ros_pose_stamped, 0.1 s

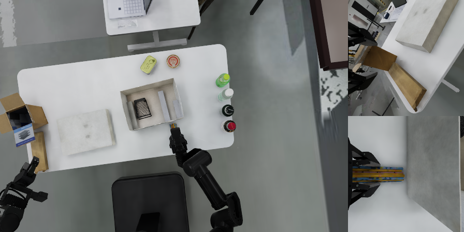R 430 -257 22, 45 6 -89, 13 -99 0, 38. L 394 458 184, 70 3 -71, -40 85 -35, 60. Camera 470 -233 1366, 6 -2 -100, -11 -99 1
right_pose: {position: {x: 0.4299, y: -0.2568, z: 0.0217}, orientation: {x: -0.970, y: -0.064, z: -0.235, w: 0.017}}
right_gripper: {position: 0.0383}
left_pose: {position: {x: 0.3942, y: 0.4584, z: 0.1838}, orientation: {x: -0.262, y: 0.887, z: -0.090, w: 0.369}}
left_gripper: {position: 0.0601}

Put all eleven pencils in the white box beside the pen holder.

right_pose: {position: {x: 0.4297, y: -0.2567, z: 0.0257}, orientation: {x: -0.970, y: -0.064, z: -0.236, w: 0.017}}
right_gripper: {position: 0.0347}
left_pose: {position: {x: 0.3941, y: 0.4583, z: 0.1836}, orientation: {x: -0.261, y: 0.887, z: -0.089, w: 0.370}}
left_gripper: {position: 0.0596}
